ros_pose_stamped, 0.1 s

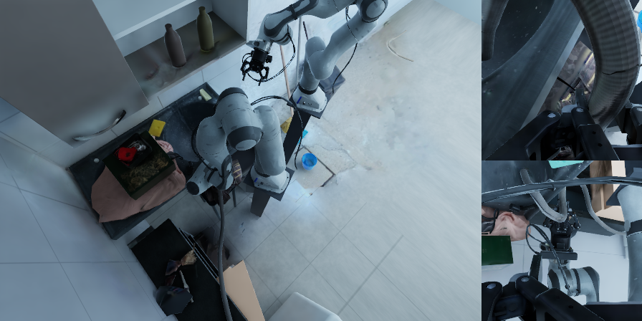R 264 -32 281, -9 81 -58, -99 -10 0, 87. L 230 404 12, 2 -62 -78, -100 -7 4, 27. Camera -108 773 1307, 18 -34 -92, -88 -47 0
right_pose: {position: {x: 0.2643, y: -0.0321, z: 0.2811}, orientation: {x: -0.659, y: 0.594, z: 0.343, w: 0.308}}
right_gripper: {position: 0.0873}
left_pose: {position: {x: 0.2297, y: 0.4038, z: 0.0121}, orientation: {x: 0.695, y: -0.639, z: 0.229, w: 0.236}}
left_gripper: {position: 0.0267}

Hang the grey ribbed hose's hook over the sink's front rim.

right_pose: {position: {x: 0.2643, y: -0.0319, z: 0.2809}, orientation: {x: -0.659, y: 0.594, z: 0.343, w: 0.308}}
left_pose: {position: {x: 0.2276, y: 0.4076, z: -0.0160}, orientation: {x: 0.697, y: -0.639, z: 0.226, w: 0.233}}
left_gripper: {position: 0.0003}
